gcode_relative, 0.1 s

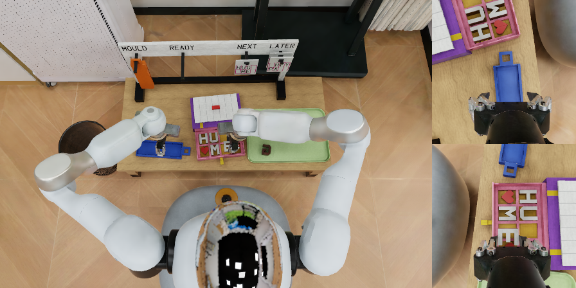R 425 -13 279, 0 18 -98, 99 10 2, 48. L 425 262 287, 0 -1 -100, -99 15 0, 88. Camera 32 32 1584, 29 1 -96, 0 -100 -1

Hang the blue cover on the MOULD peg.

T1 G91 G1 X1.7 Y-1.6 Z0.2 A-0.1 B-0.1 C0.0 S36.6
T2 G91 G1 X0.3 Y5.4 Z-3.5 A-0.2 B0.1 C1.3 S96.4
